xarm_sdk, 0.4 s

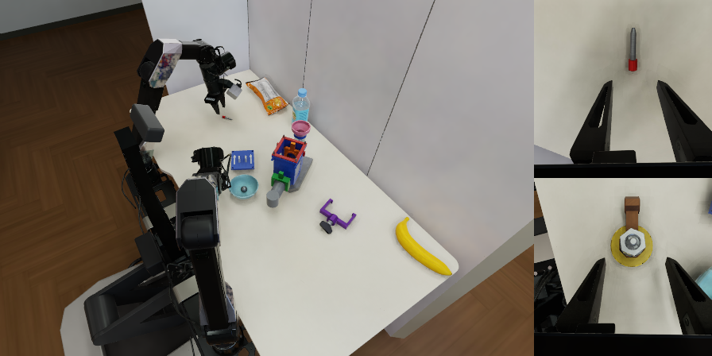R 166 65 39, 16 62 -77, 97 -24 1, 61. L 360 387 52, 12 -3 -99, -80 -60 -8, 44. Camera -15 -563 831, 34 54 -77, 85 -53 0
right.set_servo_cartesian([165.6, 64.9, 38.8, 179.4, -39.5, 76.4])
right.set_gripper_position(533)
left.set_servo_cartesian([359.6, 386.7, 52.4, -175.2, -5.5, -53.5])
left.set_gripper_position(384)

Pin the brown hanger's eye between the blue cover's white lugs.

right.set_servo_cartesian([165.9, 64.8, 38.9, 179.5, -39.5, 76.3])
right.set_gripper_position(543)
left.set_servo_cartesian([360.3, 387.8, 50.2, -175.3, -5.7, -53.3])
left.set_gripper_position(381)
